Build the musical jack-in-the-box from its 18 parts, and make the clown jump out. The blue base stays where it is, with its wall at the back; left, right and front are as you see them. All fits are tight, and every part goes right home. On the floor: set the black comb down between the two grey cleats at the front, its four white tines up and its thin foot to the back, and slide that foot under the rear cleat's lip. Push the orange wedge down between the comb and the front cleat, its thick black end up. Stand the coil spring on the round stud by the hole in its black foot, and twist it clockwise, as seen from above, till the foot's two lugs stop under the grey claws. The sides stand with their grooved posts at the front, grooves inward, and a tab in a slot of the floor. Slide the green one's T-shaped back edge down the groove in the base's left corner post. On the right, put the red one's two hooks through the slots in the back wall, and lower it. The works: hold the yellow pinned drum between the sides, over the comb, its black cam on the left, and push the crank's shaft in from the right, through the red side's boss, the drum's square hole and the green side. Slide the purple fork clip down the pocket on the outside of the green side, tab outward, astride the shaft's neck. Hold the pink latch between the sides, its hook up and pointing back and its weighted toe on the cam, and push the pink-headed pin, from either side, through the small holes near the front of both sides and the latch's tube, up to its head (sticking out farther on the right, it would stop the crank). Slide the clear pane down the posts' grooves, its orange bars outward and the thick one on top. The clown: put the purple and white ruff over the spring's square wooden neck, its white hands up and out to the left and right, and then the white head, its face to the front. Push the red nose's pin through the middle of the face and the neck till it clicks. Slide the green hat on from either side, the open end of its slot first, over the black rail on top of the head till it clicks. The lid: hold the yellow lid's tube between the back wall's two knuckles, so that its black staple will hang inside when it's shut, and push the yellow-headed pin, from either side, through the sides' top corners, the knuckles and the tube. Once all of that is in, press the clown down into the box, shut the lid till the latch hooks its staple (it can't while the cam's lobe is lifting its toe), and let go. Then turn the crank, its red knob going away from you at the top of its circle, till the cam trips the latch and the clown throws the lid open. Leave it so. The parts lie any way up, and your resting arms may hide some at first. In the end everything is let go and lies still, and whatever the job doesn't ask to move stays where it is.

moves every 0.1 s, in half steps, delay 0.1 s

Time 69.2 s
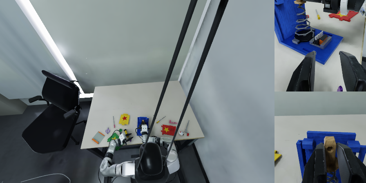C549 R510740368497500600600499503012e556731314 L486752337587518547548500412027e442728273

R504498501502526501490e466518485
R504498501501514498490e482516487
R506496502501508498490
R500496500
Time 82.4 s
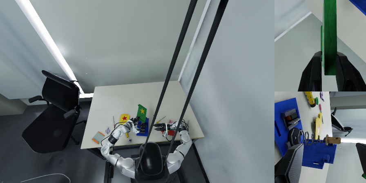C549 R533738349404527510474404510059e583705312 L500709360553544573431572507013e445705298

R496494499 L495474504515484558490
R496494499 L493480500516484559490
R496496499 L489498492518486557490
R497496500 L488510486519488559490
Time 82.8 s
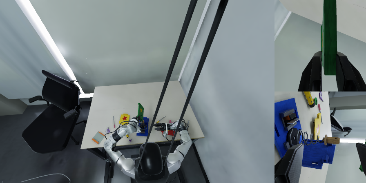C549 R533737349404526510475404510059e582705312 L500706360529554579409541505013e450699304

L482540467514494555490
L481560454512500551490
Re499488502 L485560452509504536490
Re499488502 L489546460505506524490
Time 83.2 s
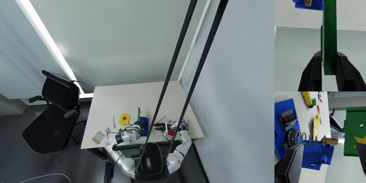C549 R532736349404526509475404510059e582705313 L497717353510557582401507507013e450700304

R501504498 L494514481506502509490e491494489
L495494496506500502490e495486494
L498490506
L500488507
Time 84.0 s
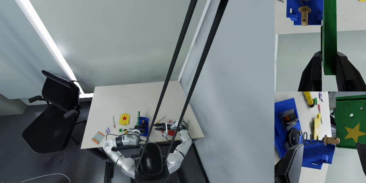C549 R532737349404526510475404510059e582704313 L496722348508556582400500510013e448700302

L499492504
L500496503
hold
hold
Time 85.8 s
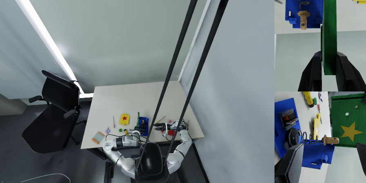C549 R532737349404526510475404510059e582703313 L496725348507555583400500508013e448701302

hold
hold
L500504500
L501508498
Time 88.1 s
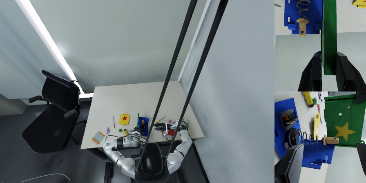C549 R532737349404526510475404510059e582703313 L496729348506554584400500508013e448702302

L500510500
L500506500
hold
hold
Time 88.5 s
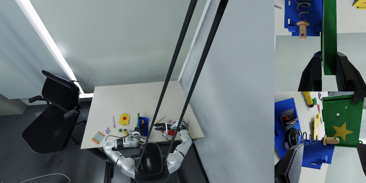C549 R532737349404526510475404510059e582703313 L496730348506554584400500508013e448703302

hold
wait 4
L500508500
L500514500
L500518500
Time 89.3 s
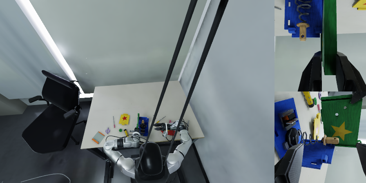C549 R532737349404526510475404510059e582703313 L496731348506555583400500508013e448704302

L500518500
L500532500
L500546500
L500554500
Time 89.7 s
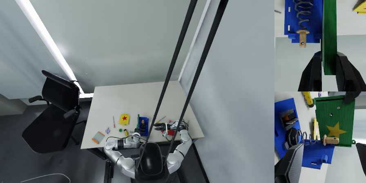C549 R532737349404526510475404510059e582703313 L496736348506555583400500507013e448707302

L499550502
L499534502
L499528502
L501532498
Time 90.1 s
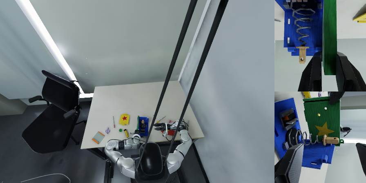C549 R532737349404526510475404510059e582703313 L496743348506554584400500507013e448712302

L500538497
L499542494493502500490
L500542490489502502490
L499546487486504502490
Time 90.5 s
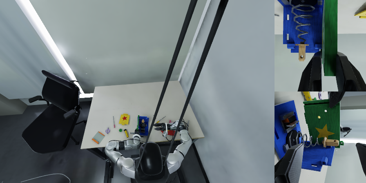C549 R532737349404526510475404510059e582703313 L496743350507548587400502507013e449714301

L498550486485502504490
L500552483485504504490
L497554483485502504490
L498556479481504506490
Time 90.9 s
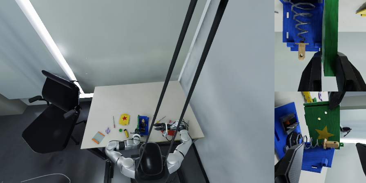C549 R532737349404526510475404510059e582703313 L497743351507546589400503507013e449715301

L498558476478504506490
L496558475477504508490
L496558475477504508490
L496558475477504508490
L497558473477504508490
L497558473478502506490
L497558473478502506490
L496556475477504508490
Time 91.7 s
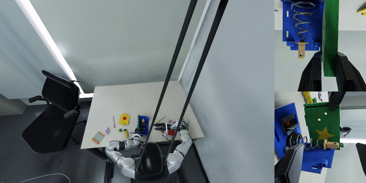C549 R532737349404526510475404510059e582703313 L497743351507544589400503507013e449715301

L497556473477504508490
L497558473475504507490
L497558473475504507490
L497558473475504507490
L497558473475504507490
L497558473475504507490
L500500500500500500490
hold
L502500501
hold
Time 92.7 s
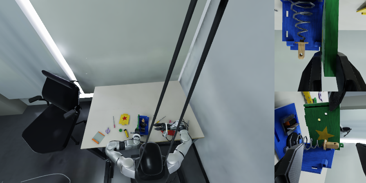C549 R532737349404526510475404510059e582703313 L497743351507544589400503507013e449715301

L500504500494500501490
L500502500494500501490
L500500500494500501490
L500500500494500501490
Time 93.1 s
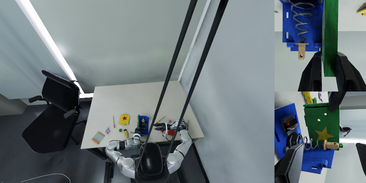C549 R532737349404526510475404510059e582703313 L497743352507546589400502507013e449715302

L500500500494498501490
L500498500494498501490
L500502500
L500504500
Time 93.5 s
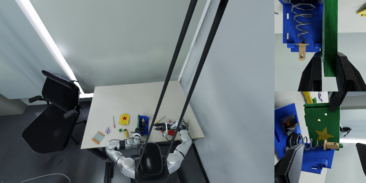C549 R532737349404526510475404510059e582703313 L497743352507548588400501507013e450714302

L500508500
L497510500
L497512500
L498514499
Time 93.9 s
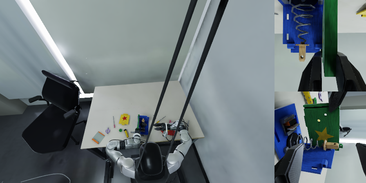C549 R532737349404526510475404510059e582703313 L497743352506548588400501507013e450714303

L498516499
L497516498
L498518496
L498522496
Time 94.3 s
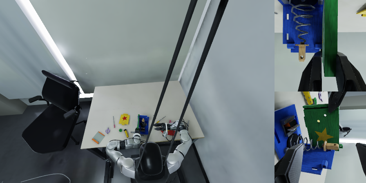C549 R532737349404526510475404510059e582703313 L497744352506546588400502506013e450715302

L498520496
L499520494493500500490
L497520493492500501490
L497520493492502501490
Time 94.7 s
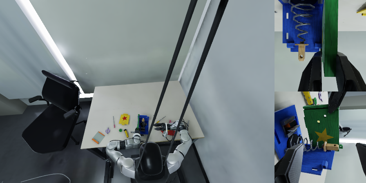C549 R532737349404526510475404510059e582703313 L497744353506545589400502506013e450715302

L497520493492502501490
L497520493492500501490
L499520492492500501490
L497518493492500501490
L499520492492500501490
L499520492492500501490
L497518493492500501490
L497518493492500501490
L499520492492500501490
L499514494489502502490
L499510494488502503490
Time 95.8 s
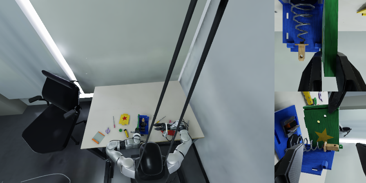C549 R532737349404526510475404510059e582703313 L497744353506545589400502506013e450715302

L499506494485502504490
L501502496486500502490
L498504496489500502490
L498506496493500500490
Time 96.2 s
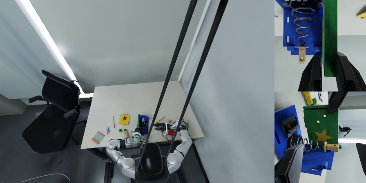C549 R532737349404526510475404510059e582703313 L497744353506551586400501507013e450713303

L500508497
L498510496
L498516496500500500490
L497520493502500501490
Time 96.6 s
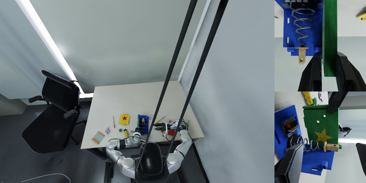C549 R532737349404526510475404510059e582703313 L497744353506551586400501507013e450713303

L497524493503500500490
L499524492503500500490
L500524493497500500490
L500522493490500503490
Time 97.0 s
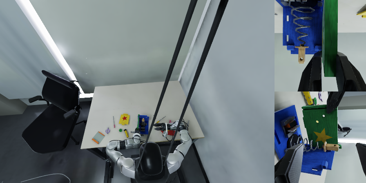C549 R532737349404526510475404510059e582703313 L497745353507546589400502506013e450715302

L500522493485502504490
L500524493483502503490
L499528492486502502490
L498532489492500501490
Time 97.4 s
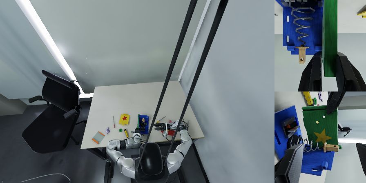C549 R532737349404526510475404510059e582703313 L497745353506547588400501507013e450715303

L498536489494500501490
L497540488496500502490
L498538489493502503490
L498536486490502503490
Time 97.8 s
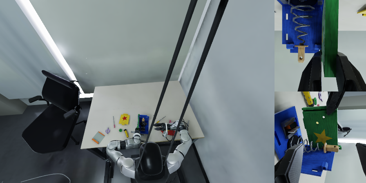C549 R532737349404526510475404510059e582703313 L497745354506544590400503506013e450716302

L499536484488504503490
L499538484485504504490
L499538484485502504490
L499538484485502504490
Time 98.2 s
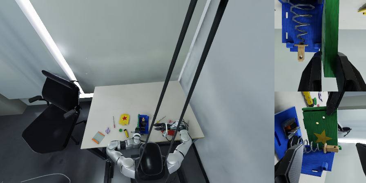C549 R532737349404526510475404510059e582703313 L497745354506542590400503506013e450717302

L499536484485502504490
L499536484485502504490
L499536484485502504490
L499538484485502504490
L499538484485502504490
L499536484485502504490
L499536484485502504490
L501530486488502503490
L499522487489502502490
L500516490492502501490
L501510491492502501490
L499510487492500501490
L497512483492500501490
L495510479493500503490
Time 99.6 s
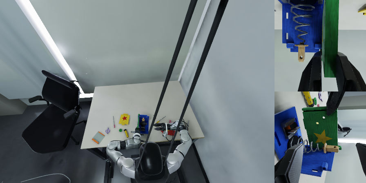C549 R532737349404526510475404510059e582703313 L497745354506543590400503506013e450716302

L498508476494500501490
L499508477
L501510478
L501510478
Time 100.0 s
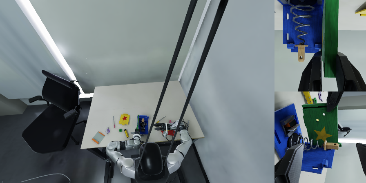C549 R532737349404526510475404510059e582703313 L496744352505544590400502505013e450717302

L501510478494500501490
L499510477
L502510477
L504510481
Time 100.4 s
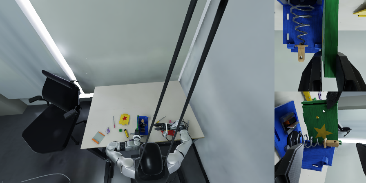C549 R532737349404526510475404510059e582703313 L496744350504544590400502503013e449717301

L503510485
L504510488
L503510490
L503510490
L503510490
L504510491
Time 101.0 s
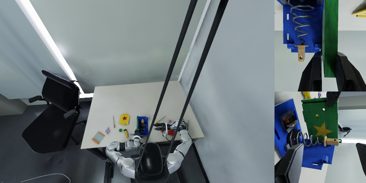C549 R532737349404526510475404510059e582703313 L496744349504544590400502503013e449717301

L503508492
L502508494
L504506495
L502506497
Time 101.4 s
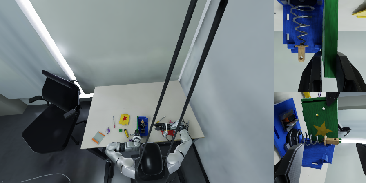C549 R532737349404526510475404510059e582703313 L496745348504544590400502503013e449717301

L502506497
L502506497
L502506497
L502506497
L502506497
L502506497
L502506497
L502506497
L502506497
L504506498497496500490
L503506500496494502490
L500506500496494502514
L500506500497496500508
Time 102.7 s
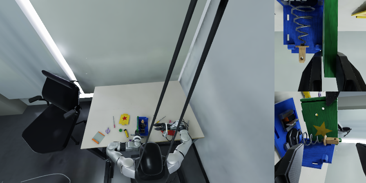C549 R532737349404526510475404510059e582703313 L496745348503545589400501502014e450718302

hold
L496484512507496500500
L494482515508496499500
L496484512507496500500
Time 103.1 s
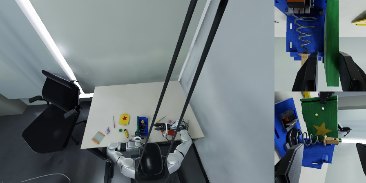C549 R532737349404526510475404510059e582703313 L497748346503549587400501502021e451719302

L497484508
L498482506
L500480503
L501478498
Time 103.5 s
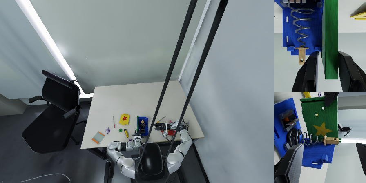C549 R532737349404526510475404510059e582703313 L497745348501546589400501501021e451718302

L501486498
L501494498
hold
hold
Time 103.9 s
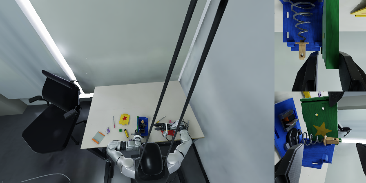C549 R532737349404526510475404510059e582703313 L497743348501546589400501501021e451716303

hold
L500480517498500506504
L498462533498500513500
L486436557494494522500
L475426568489488529500
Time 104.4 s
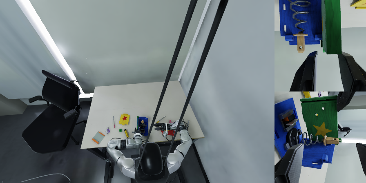C549 R532737349404526510475404510059e582703313 L496737352498545589400495500023e452711305

L465430571475486521500
L459446567462486512500
L480474555454492499500
L505494544451498489500
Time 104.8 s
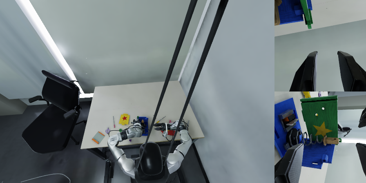C549 R532737349404526510475404510059e582703313 L492724365487555583402482496023e457697310

L530522534451504482500
L530534530455502480500
L520548517461500482500
L504546508468498486500
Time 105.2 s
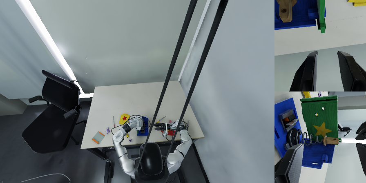C549 R532737349404526510475404510059e582703313 L497727370495576565400491503023e465693314

L497542500475498490500
L501538498479498492500
L498522499486498495500
L500516497491498496500
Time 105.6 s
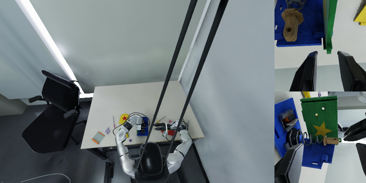C549 R532737349404526510475404510059e582703313 L498735371499585553400497504023e469695316

L498516496491498496500
L499518494491500496500
L498516496491498496500
L498516496492498497500
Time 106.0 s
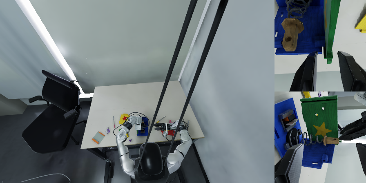C549 R532737349404526510475404510059e582703313 L498738370500587549400498504023e470696316

L498514496492498497500
L500510497494500498500
L501504498
hold
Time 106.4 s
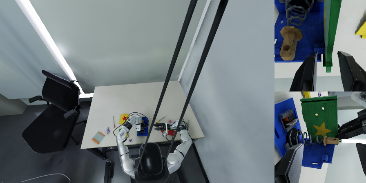C549 R532737349404526510475404510059e582703313 L497740369501589546400499503023e470696316

hold
hold
L499500504500498497495
L500502507500496497495
